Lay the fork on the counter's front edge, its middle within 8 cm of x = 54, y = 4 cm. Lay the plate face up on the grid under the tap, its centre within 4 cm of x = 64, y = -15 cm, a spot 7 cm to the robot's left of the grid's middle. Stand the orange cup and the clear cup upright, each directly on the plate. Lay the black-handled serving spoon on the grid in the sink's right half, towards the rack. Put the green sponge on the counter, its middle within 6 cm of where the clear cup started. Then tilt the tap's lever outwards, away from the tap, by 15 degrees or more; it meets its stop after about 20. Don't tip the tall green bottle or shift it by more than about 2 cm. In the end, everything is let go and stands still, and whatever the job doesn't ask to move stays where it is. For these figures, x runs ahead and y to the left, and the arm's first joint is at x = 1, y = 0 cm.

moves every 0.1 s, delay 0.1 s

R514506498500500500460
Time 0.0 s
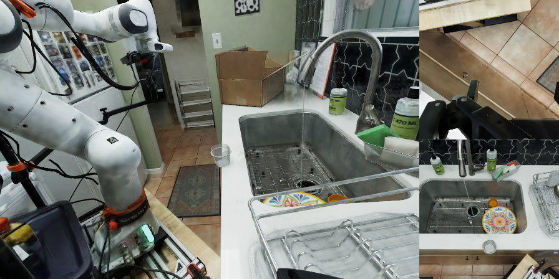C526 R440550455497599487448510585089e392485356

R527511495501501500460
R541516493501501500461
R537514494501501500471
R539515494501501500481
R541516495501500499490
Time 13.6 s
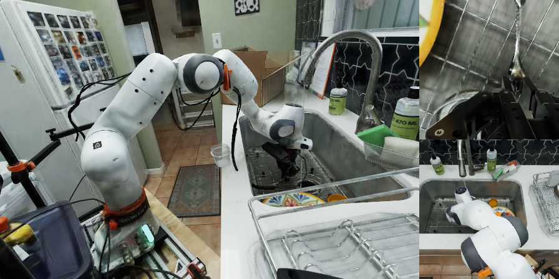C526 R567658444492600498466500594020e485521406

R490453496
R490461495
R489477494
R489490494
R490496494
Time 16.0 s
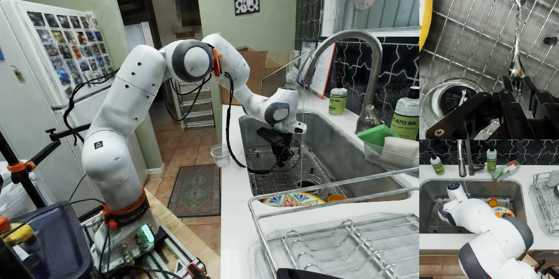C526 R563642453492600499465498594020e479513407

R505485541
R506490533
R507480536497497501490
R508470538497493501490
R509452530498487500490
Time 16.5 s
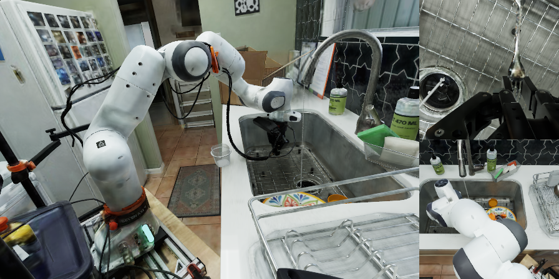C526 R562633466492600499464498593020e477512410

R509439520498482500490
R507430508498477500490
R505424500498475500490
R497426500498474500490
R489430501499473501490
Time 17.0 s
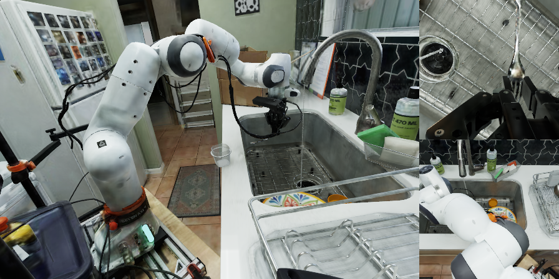C526 R564609473494600496443500582020e473508410

R477449506499474501490
R467466509499476501490
R463481510498478501490
R458493509498480501490
R455499509498482501490
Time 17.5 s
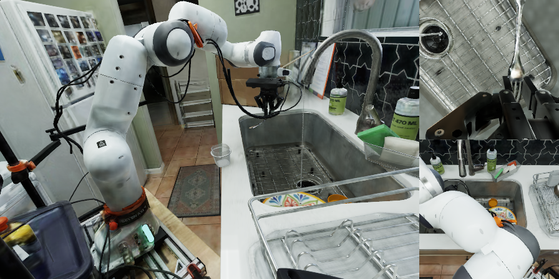C526 R555591477495600495422499562020e466500407

R454501509498483500490
R466501507499486499490
R466500507499486498490
R465500508500485498490
R460500510500484498490
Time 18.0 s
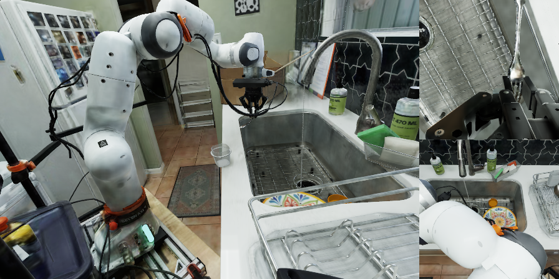C526 R539590482494600493412498547020e459494406

R469500508500487498490
R468502509500487498490
R467504510500486498490
R465507511500485498490
R471506509500488498490
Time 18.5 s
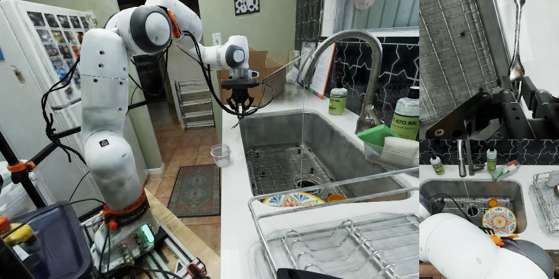C526 R524591486496600492405499533020e452490404

R481512506501491498490
R491516503501494499490
R498519501501495499490
R501519502501496499490
R502517504501496499490
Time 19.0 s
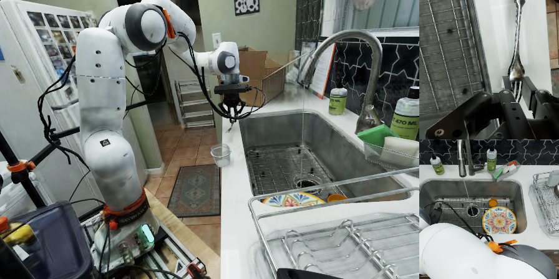C526 R516596487497600491403499525020e449489404

R502515505501497499490
R503513506501497499490
R503513507500497499490
R503513508500497499490
R503514509501497499490
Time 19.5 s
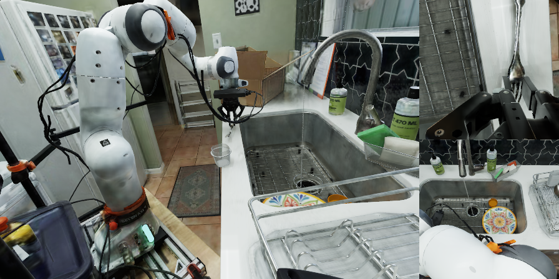C526 R515600486497600491403499523020e449489404

R504512509
R505509508
R506506508
R506506508
R505506507
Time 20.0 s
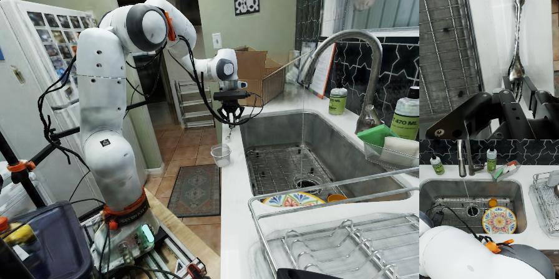C526 R514602487498600492402500522020e450489404

R505506506
R505505506
R505505506
R505505506
R505505506
R505505506
R504505505
R504504505
R503503503
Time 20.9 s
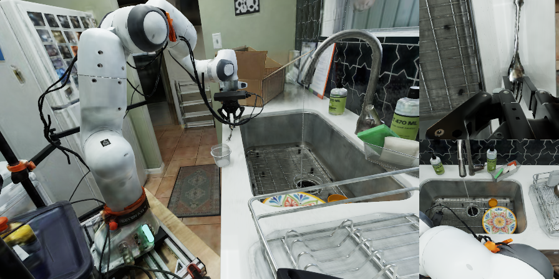C526 R515603488498600492402500521020e450489405

R503503502
R502503501
R502503501
R502503501499500500514
R502503501499500500513
R502503501499500500513
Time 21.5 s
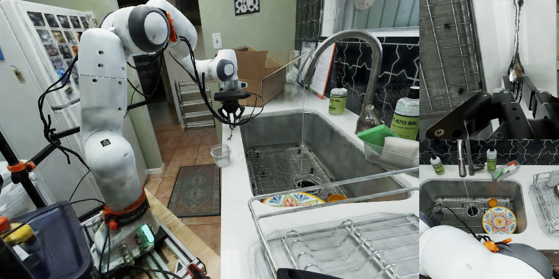C526 R515603488498600492402500520024e450490405

R503502501500500500506
R503499501
R503497501
R502497501
R502497501
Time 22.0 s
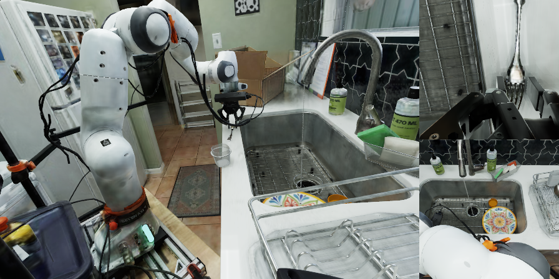C526 R515604489498600492402500520033e451490406

R502497501
R502497501
R502497500
R506478498499503499500
R509458495498505499500
R520462486495511496500
R528472478492518494500
R532488472491522493500
R534500470490524493500
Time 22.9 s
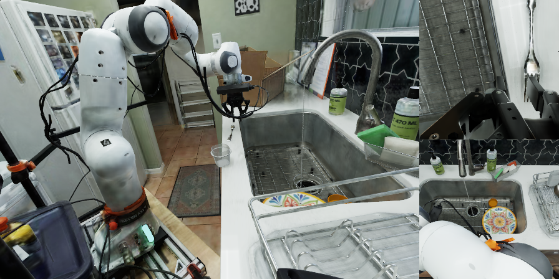C526 R523595486502599488405506530033e451490405

R536507472490524493500
R537510474489524493500
R537511476489525493500
R537511477489525493500
R536512477490525492500
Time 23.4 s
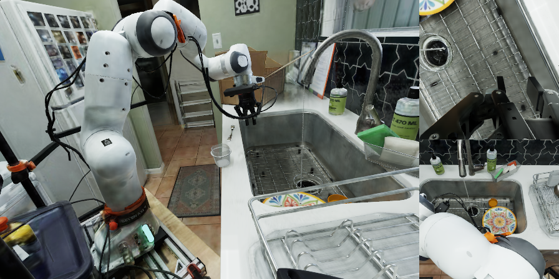C526 R538598475507597476418520554033e456494408

R534513476490525492500
R531515475490525492500
R529517475489525492500
R525520475489525492500
R523523475489525492500
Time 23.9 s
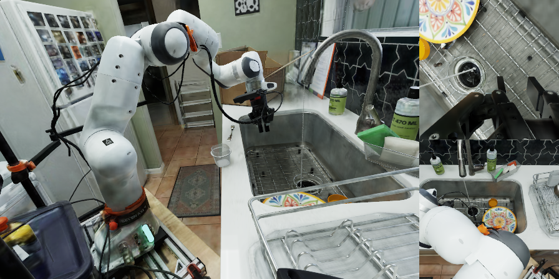C526 R550605465508592462440535572033e463501413

R520526474490525492500
R518528473490525492500
R516530472489525492500
R514531471489525491500
R513532472489525491500
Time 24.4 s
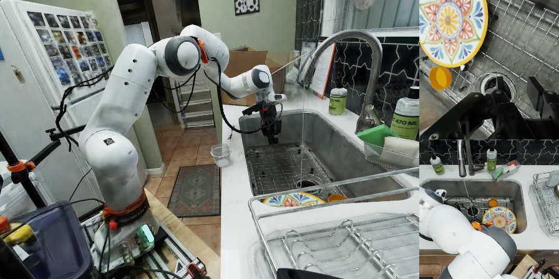C526 R558617455504586450467549581033e469511419

R512533472489525491500
R509521480492518494500
R508521479493516495500
R506521476493517495500
R505521474494517495500
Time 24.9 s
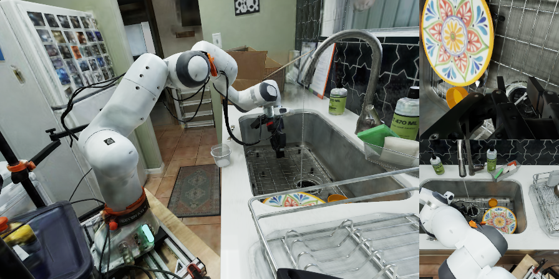C526 R562629445500580441491559580033e475522422

R503524470495515496500
R500527467496512498500
R498526467498511499500
R498520475500508499500
R497517477501506499500
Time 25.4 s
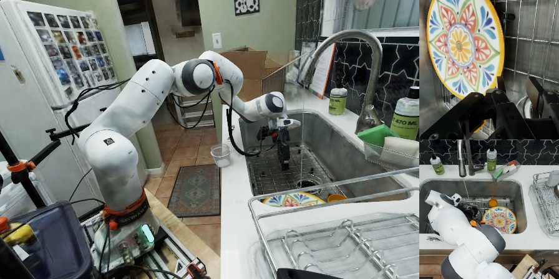C526 R564639434496576435504565576033e478528423

R495513479501505500500
R493511480501504500500
R493510482502503500500
R493509483502503500500
R493506485501503500500
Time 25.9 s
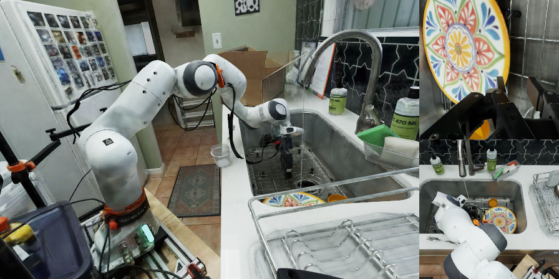C526 R565645427495576435506565576033e480529422

R493504486501503500500
R493503487501503500500
R493503487
R494503487
R494501490
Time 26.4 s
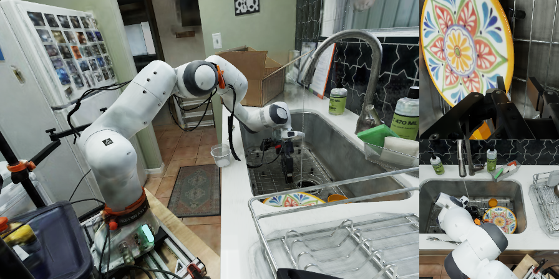C526 R565647424494576435506565576033e480529421

R494499492
R494498494
R494497495
R494497495
R494497495
R495497495
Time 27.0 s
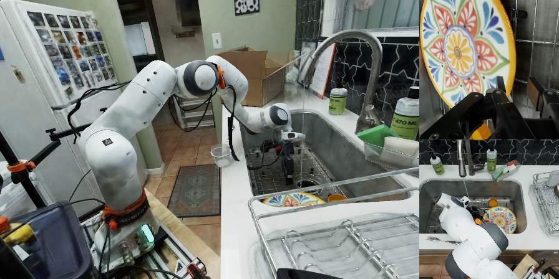C526 R564648423494576435506565576033e481529421

R496496497
R496496499
R496497500
R496497501
R497498501
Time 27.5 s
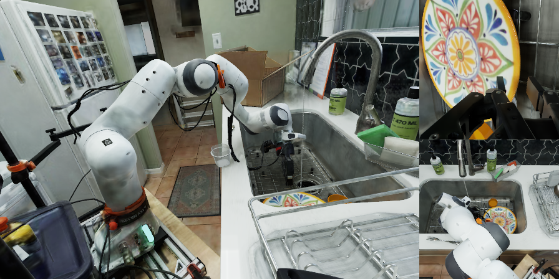C526 R564648421493576435508565576033e481528420

R497498502
R497498502
R497498502
R497498502
R497498502
R497498502
R498498501
R498499501
R499499500
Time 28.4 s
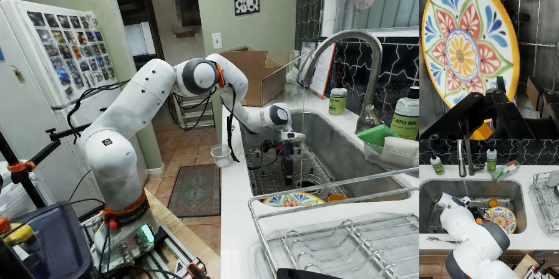C526 R563647422493576436508565576033e480528420

hold
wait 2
R499507494
R498511490
R498515488
R498515489
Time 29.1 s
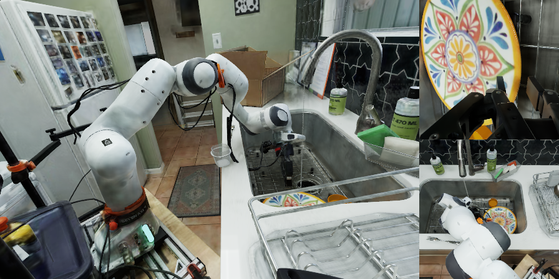C526 R563649420493577436508564576033e481527419

R499513491
R500511493
R501511494
R501511494
R502511494
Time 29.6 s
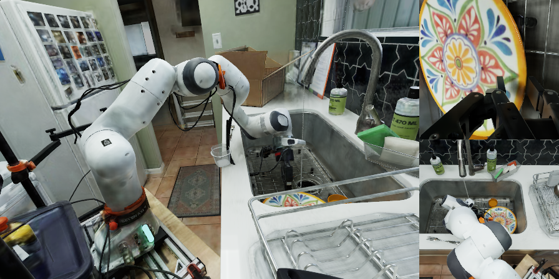C526 R562652417493577436508564576033e481527418

R502510495
R503508496
R503507498
R504506499
R504505499
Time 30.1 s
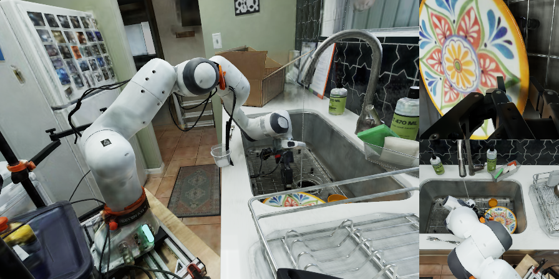C526 R561654416493577437508564577033e482527418

R504505499
R504505499
R504505499
R504505499
R504505499
R504505499
R504503500
R504501500
R504500501
R504499501
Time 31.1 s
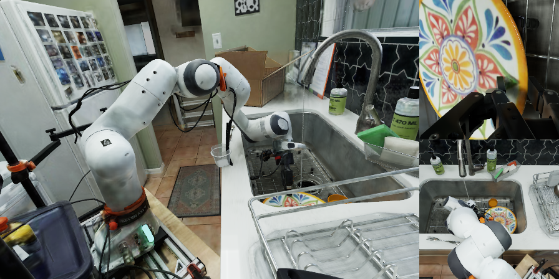C526 R561655415493577436508564576033e482528418

R503499501
R503499501
R503499501
R503498501
R503498501
R503498501
R503499500
R502499500
R502499500
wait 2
R501499503500500500468
R502500505500500500468
R501500505500500500471
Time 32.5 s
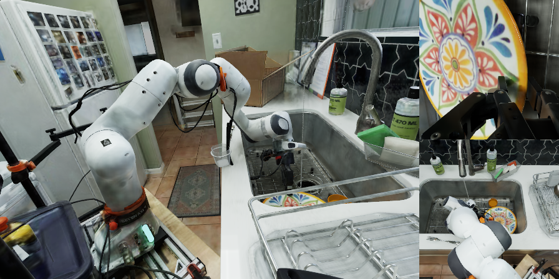C526 R562655415493577436508564576025e482528418

R500500504500500500481
R499500503500500500483
R499500503500500500483
R499500503500500500483
R499501503
R499485502
R499469500
R498452496
R496438491
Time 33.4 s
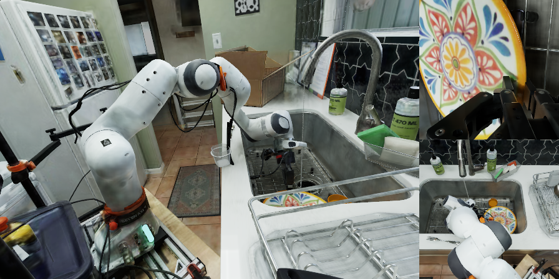C526 R563653416494577436509564576017e482527418

R492429484500499502484
R487425478500499503487
R482424470500499503489
R480425465501499503491
R480424479501498503493
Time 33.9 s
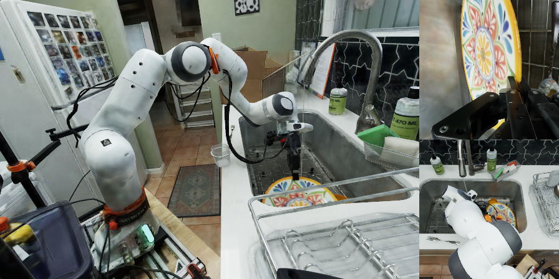C526 R566630409494576435510565575007e477515413

R480422495501498503495
R481442504501498503500
R482462505501498503500
R483481501500499504500
R484491497499499504496
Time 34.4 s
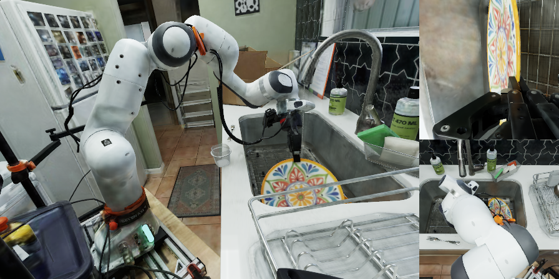C526 R565610408496577437510563577005e470504408

R486494496499499504496
R487493496499499503496
R489492497499499503496
R489491498500499503496
R490491498
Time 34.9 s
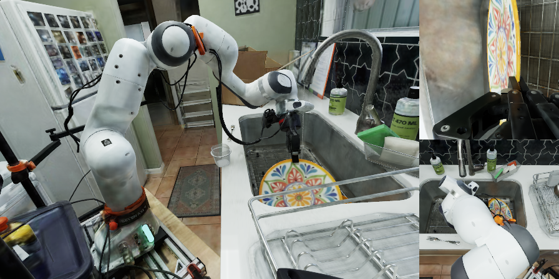C526 R563611407495577436510564576005e469503408

R490491498
R490491498
R490491498
R490491498
R490491498
R491491499
R494494500
R496497500
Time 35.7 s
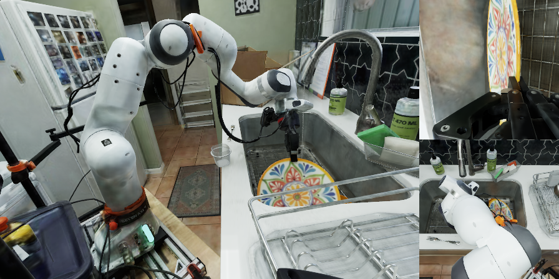C526 R562609407494577436508564576005e468502408

R498499500
hold
hold
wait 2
R502500515500499500496
R504499530500497500496
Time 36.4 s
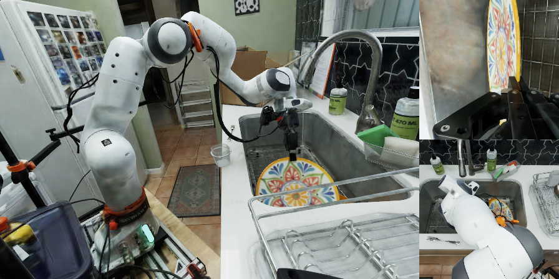C526 R561608407493577436507564577005e468501407

R507498543501496500496
R508499538
R511501540501498500496
R514504541501498500496
R516506546501498500496
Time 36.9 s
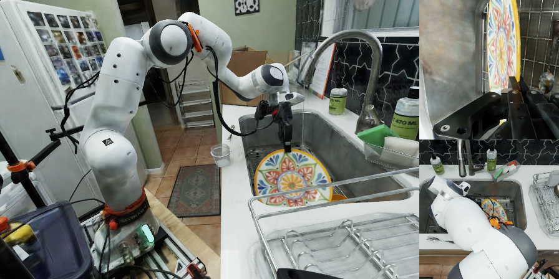C526 R560605419497578437503563578005e467502410

R514507538
R513506541501498501496
R513505543503498501496
R513503549504498501496
R512503539503499501496
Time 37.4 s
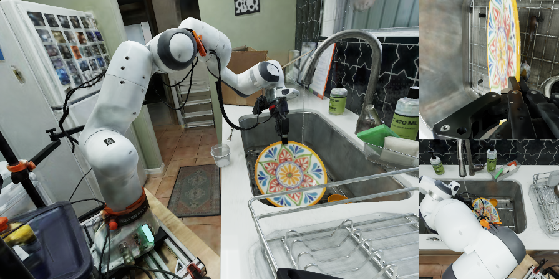C526 R562604434500579439500561579005e468507415

R510501541504498501496
R509500543506498501496
R509498548508498501496
R508500539506499501496
R507509537506499501496
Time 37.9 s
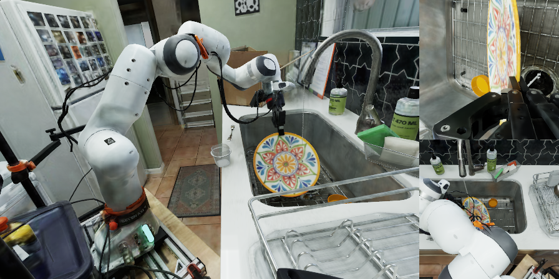C526 R563601449503583445497555583005e469511418

R507520537506499501496
R507534533505499501496
R508545529504500501496
R509550532504500500496
R510550536505501499496
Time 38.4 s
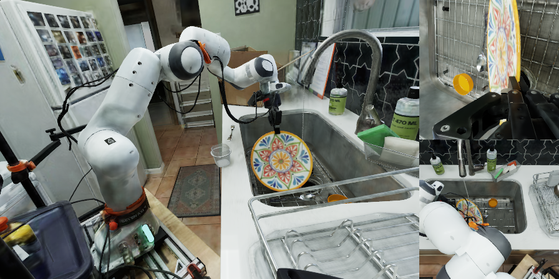C526 R562607459502586449494551586005e471515422

R510542535505502498496
R509542537506502498496
R509545539507502498496
R508546538508502499496
R508553539509502499495
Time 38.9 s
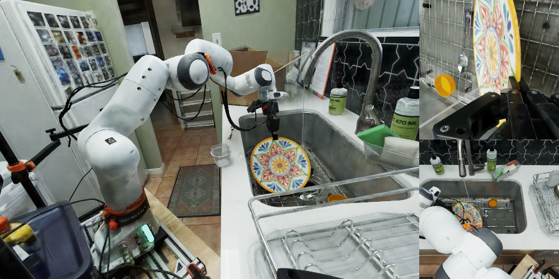C526 R562617467503587450493550586006e473524426

R508558540509503499495
R508558537508503499494
R508561534507503499493
R508560530507502499492
R508558527506502499491
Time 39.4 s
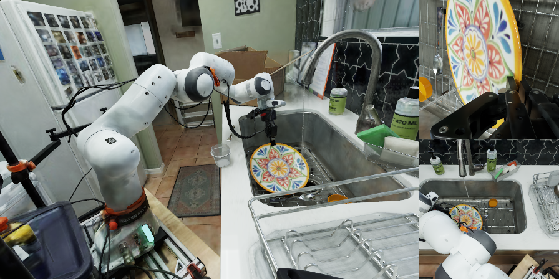C526 R561630476503588453493547588010e476535430

R508550522506502499491
R508545520506503499491
R507540518506503499490
R506537516506503500490
R504535514505502500490
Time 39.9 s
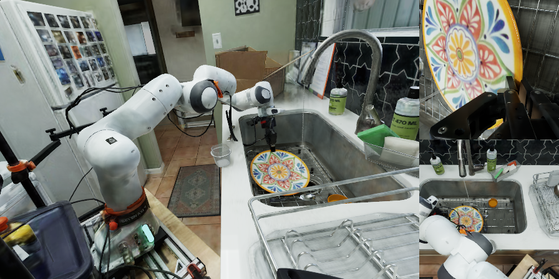C526 R562640479503589454493546588012e477546432

R503534512505502500490
R502533511505502500490
R502533510505502500490
R502534510505502500490
R502533510505502500490
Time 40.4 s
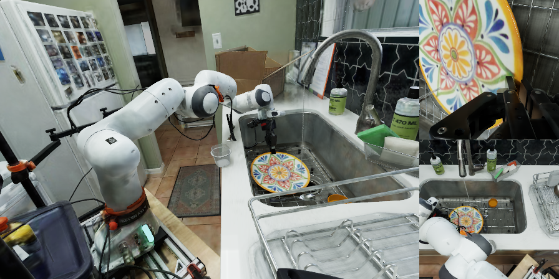C526 R563644481503589454493546588012e477550432

R502531510505503500490
R502528509505503500490
R501526509505503500490
R501524508505502501490
R501523508505502501490
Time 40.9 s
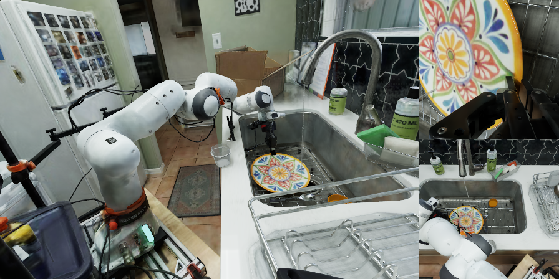C526 R563646481504589454494546589013e478553433

R501523508505502501490
R501523508505502501490
R501523508505502501490
R501523508505502501490
R501521507504502501490
R502517506503501500490
R503510504e501508499
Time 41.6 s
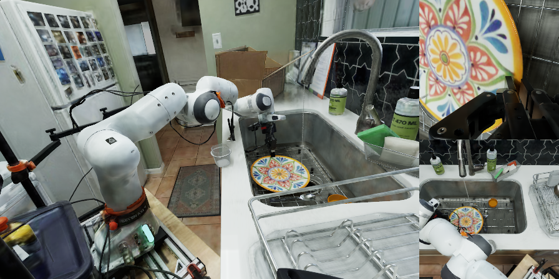C526 R563650482502590456494544590013e478556432

R503505503
R503501502
R502500502
R502500501
R502500501
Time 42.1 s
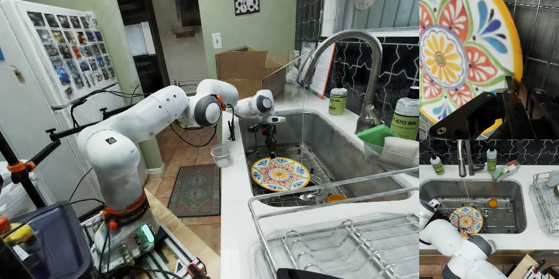C526 R563652483502590457495543590014e478559432

R502500501
R502500501
R502499501
R502499501
R502499501
R502499501
R502499501
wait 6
R500500499500500500522
R500500499500500500522
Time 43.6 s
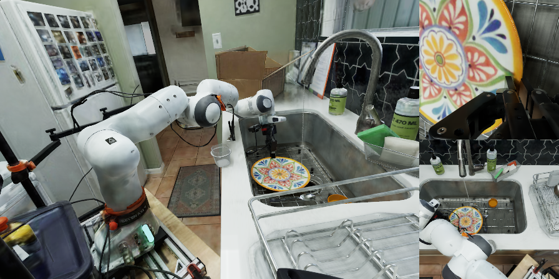C526 R563652483502591458495542591013e478559432

R500500499500500500522
R499499498499500500518
R498499496498500500509
R498499496
R498499496
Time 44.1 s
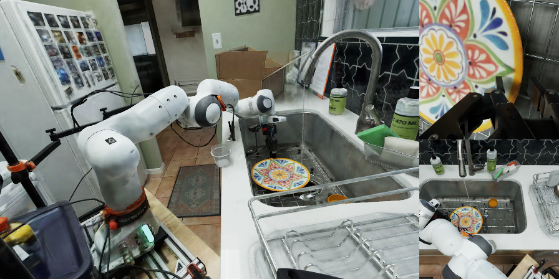C526 R564652484502591459495541591035e478558432

R498499496
R498499496
R498499496
R498499497
R498498497
R501483488500500499500
R504467479501501498500
R506467464503501497500
R506470451503502497500
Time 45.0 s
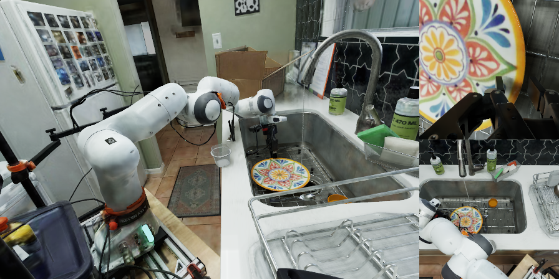C526 R566651483504592461495539592035e479553431

R502479442503502498500
R498488438503501498500
R497493439503500498500
R496493442503500498500
R497492443504499497500
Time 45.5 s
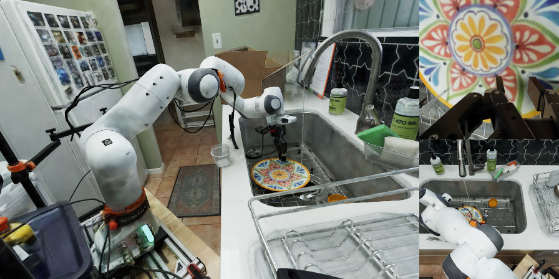C526 R571647466506594467499533594035e480533423

R499491444504499497500
R500490446504499497500
R502490446504498497500
R504490447504498497500
R506490449504498497500
